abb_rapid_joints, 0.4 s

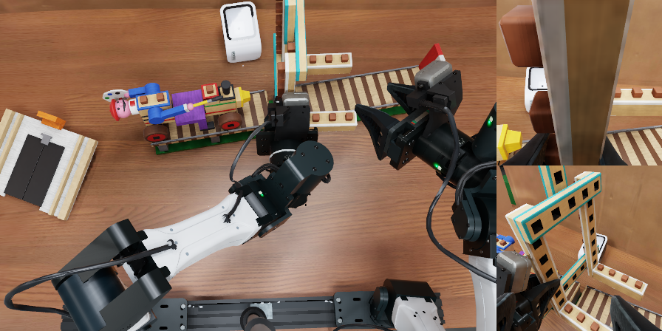R joints -5 53 64 -36 -41 -11, 287 -163 381, 76 57 -30, 58 -81 -9, 57. L joints -55 97 56 21 -53 -20, 358 -50 236, 98 -5 -21, -3 -100 8, 26. Camera 22 33 910, 31 -2 -95, -3 -100 1
T_ROB_R: MoveAbsJ [-4.9,53.0,64.1,-36.2,-40.6,-10.6], vmax, fine, tool0;
T_ROB_R: g_MoveTo 57.4;
T_ROB_L: MoveAbsJ [-55.5,97.4,56.4,21.0,-52.7,-19.6], vmax, fine, tool0;
T_ROB_L: g_MoveTo 26.5;

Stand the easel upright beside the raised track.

T_ROB_R: MoveAbsJ [-5.2,53.6,64.2,-36.6,-40.9,-11.3], vmax, fine, tool0;
T_ROB_R: g_MoveTo 57.9;
T_ROB_L: MoveAbsJ [-58.3,106.2,60.2,25.3,-64.5,-21.2], vmax, fine, tool0;
T_ROB_L: g_MoveTo 0.0;
